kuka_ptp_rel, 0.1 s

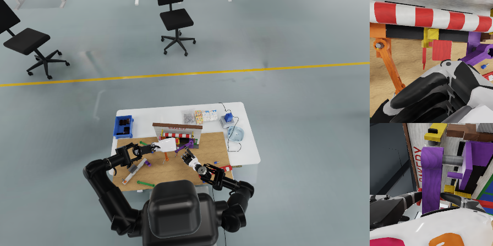R joints 31 -20 33 108 59 -40 34, 425 -32 238, 85 44 27, 30 0 -95, 24, tips -25 121 189, -26 167 195, -32 130 140, -50 131 137, -69 135 136. L joints -87 36 17 -90 121 24 -9, 403 41 272, 27 -24 -93, -6 -97 23, 22, tips 25 125 189, 26 168 194, 33 132 138, 50 134 137, 68 137 134. Camera 8 -25 1314, 49 -1 -87, -2 -100 0

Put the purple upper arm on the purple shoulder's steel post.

R: PTP_REL {A1 0.95, A2 -0.89, A3 -0.90, A4 -0.08, A5 0.96, A6 0.80, A7 -0.30}
R: GRIP(0.0)
L: GRIP(27.7)
